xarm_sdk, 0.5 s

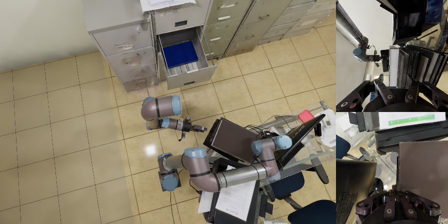R 694 -226 1038, 7 -5 -100, -75 66 -9, 1. L 350 -12 1025, 90 -43 -7, -6 3 -100, 76. Camera 39 -107 2306, 6 23 -97, 97 -26 0
right.set_servo_cartesian([694.4, -226.0, 1038.2, -174.7, 0.4, -131.1])
right.set_gripper_position(8)
left.set_servo_cartesian([349.7, -11.9, 1024.8, -94.0, -0.1, -115.2])
left.set_gripper_position(734)

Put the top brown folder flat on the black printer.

right.set_servo_cartesian([653.2, -190.3, 1037.9, -174.9, 0.3, -131.0])
right.set_gripper_position(2)
left.set_servo_cartesian([349.6, -12.1, 1024.6, -94.0, 0.0, -115.2])
